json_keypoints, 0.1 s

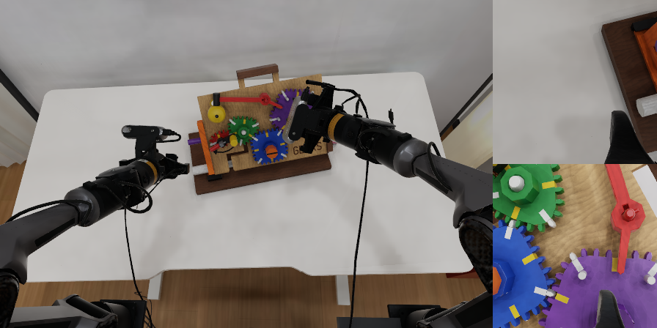R 430 -73 237, 64 53 -56, 76 -30 58, 39. L 341 226 181, 60 -1 -80, -6 -100 -3, 35. Camera 14 -10 873, 41 6 -91, 2 -100 -6
{"right": {"points": [353.7, -137.1, 303.9, 408.2, -64.3, 220.2, 452.6, -82.1, 254.2]}, "left": {"points": [269.4, 227.4, 277.1, 339.4, 199.1, 179.9, 342.5, 253.8, 181.6]}}

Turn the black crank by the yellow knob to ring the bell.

{"right": {"points": [348.0, -150.9, 296.3, 403.3, -82.6, 209.3, 448.8, -106.5, 240.0]}, "left": {"points": [281.8, 199.9, 296.6, 356.1, 173.9, 202.1, 361.8, 227.7, 207.4]}}
